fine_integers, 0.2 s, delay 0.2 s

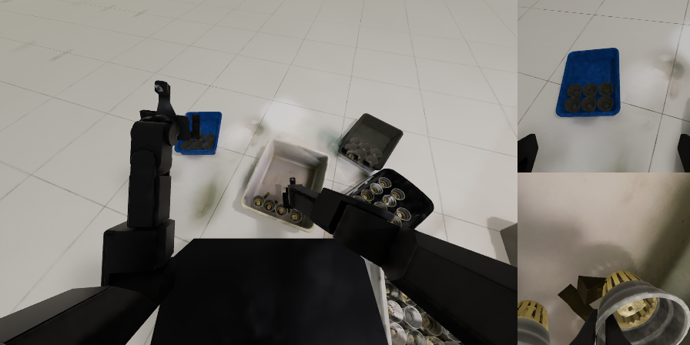R 483 -144 50, -1 -14 -99, -2 -99 14, 5. L 609 270 475, 84 10 -53, 3 -99 -14, 99. Base. Camera 219 26 833, 50 0 -87, 0 -100 0
48341,-14448,5000,30006,-241,-153,530,60922,26986,47478,-26330,599,-14482,9907,0,0,0

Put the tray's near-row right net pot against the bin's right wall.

48771,-14505,4630,29995,-367,-164,2388,60916,26974,47463,-26330,600,-14481,9968,-1,0,6
